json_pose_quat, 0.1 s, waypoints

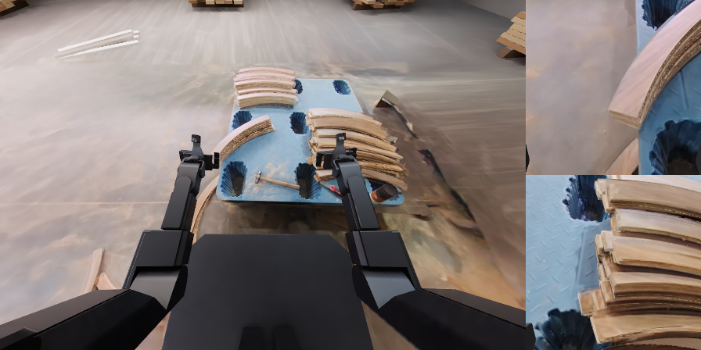R 617 -276 369, 87 -9 -49, 0 -98 18, 99. L 614 271 353, 84 9 -53, 2 -99 -14, 99. Base. Camera 216 21 865, 50 -1 -87, 0 -100 1
{"right": {"position": [0.617, -0.276, 0.369], "rotation": [0.078, 0.862, 0.043, 0.498], "gripper": 0.099}, "left": {"position": [0.614, 0.271, 0.353], "rotation": [0.068, -0.873, 0.025, -0.482], "gripper": 0.099}, "base": [0.000, 0.000, 0.000]}

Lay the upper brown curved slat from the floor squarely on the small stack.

{"base": [0.015, 0.001, -0.003]}
